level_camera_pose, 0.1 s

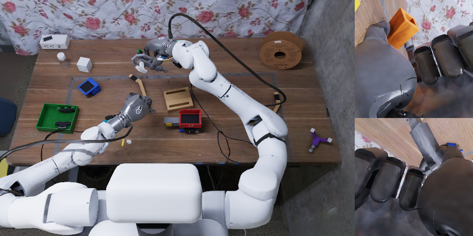R -107 933 777, -23 97 -1, 17 3 -99, 19, tips -51 -149 233, -50 -178 233, -23 -145 131, -4 -146 130, 13 -153 123. L -157 1069 692, -16 53 83, 70 -53 48, 25, tips -59 155 217, -61 192 217, -29 158 121, -10 158 117, 5 162 110. Camera 1252, 0 87 50, 100 0 0
R473733444477597499517503401019t500500500i500500500m500500500r500500500l500500500 L461767423484553583570447548025t500500500i500500500m500500500r500500500l500500500

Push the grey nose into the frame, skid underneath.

R476735443483598507521510403000 L454772420480559578564448556000
